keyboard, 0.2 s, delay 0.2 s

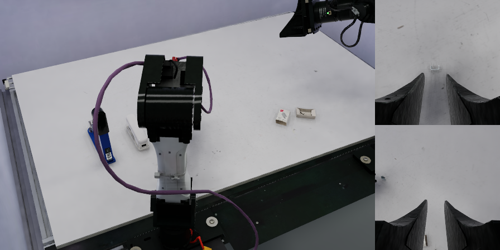R 275 543 989, -84 36 41, 51 27 82, 25. L -4 704 818, 5 54 84, 100 0 -6, 29. Camera 755, 0 67 74, 100 0 0

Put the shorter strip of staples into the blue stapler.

L> f15 s3 i4
